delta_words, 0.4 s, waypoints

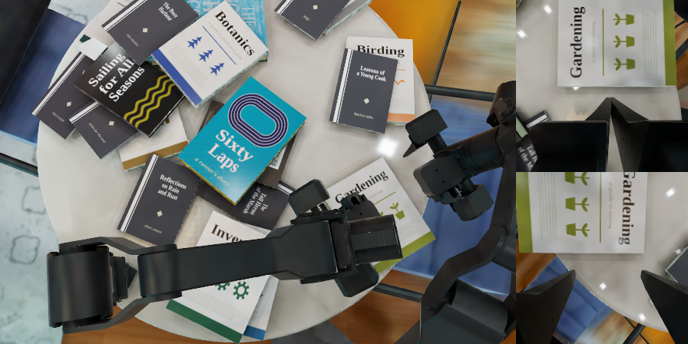R 300 709 147, -28 96 -4, -50 -11 86, 80. L 142 709 43, 33 93 18, 50 0 -87, 0. Camera 771, 0 98 21, 100 0 0

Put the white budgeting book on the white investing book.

R left 7 down 26 near 3 tipnear 4 tipleft 3 close 1 L right 4 down 24 away 2 tipleft 1
